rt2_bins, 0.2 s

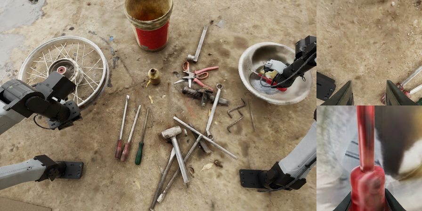R 430 -545 42, -2 0 -100, 78 -62 -2, 27. L 193 336 143, -2 0 -100, 57 -82 -1, 35. Camera 72 -3 722, 32 3 -95, 4 -100 -2

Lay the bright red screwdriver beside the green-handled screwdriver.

0 122 130 151 130 133 128 255 128 128 128 128 128 128 162
